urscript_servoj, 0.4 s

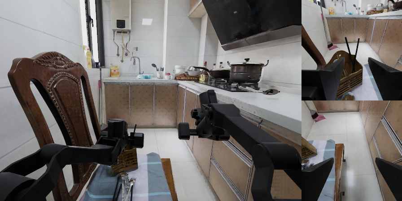R joints -1 71 75 -44 0 1, 357 -205 277, 76 0 -65, -2 -100 -2, 86. L joints -16 79 47 21 -12 -1, 434 113 246, 98 -6 -18, -7 -100 -2, 49. Camera -217 -6 555, 98 0 -21, 0 -100 0
servoj([-0.0182, 1.2374, 1.3061, -0.7729, -0.0068, 0.0151]) # right
rq_move(0) # right
servoj([-0.2749, 1.3746, 0.8247, 0.3619, -0.2125, -0.0186]) # left
rq_move(111) # left

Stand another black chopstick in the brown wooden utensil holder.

halt
